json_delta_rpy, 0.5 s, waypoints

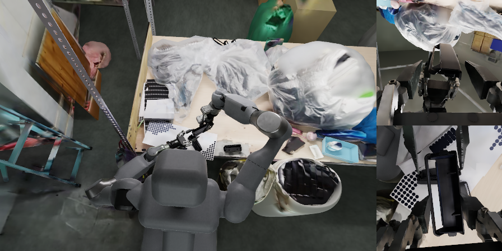R 478 -86 177, -16 24 -96, 82 57 0, 42. L 448 -46 168, 57 -82 -1, 81 57 -12, 62. Camera -109 -20 1342, 46 2 -89, 9 -100 2

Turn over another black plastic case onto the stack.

{"right": {"position": {"x": 15.3, "y": -35.4, "z": -6.0}, "rotation": {"roll": -0.1, "pitch": -0.4, "yaw": -3.2}, "grip": 0.36}, "left": {"position": {"x": -26.3, "y": 37.2, "z": 1.1}, "rotation": {"roll": -0.3, "pitch": -0.4, "yaw": 5.3}, "grip": 0.71}}
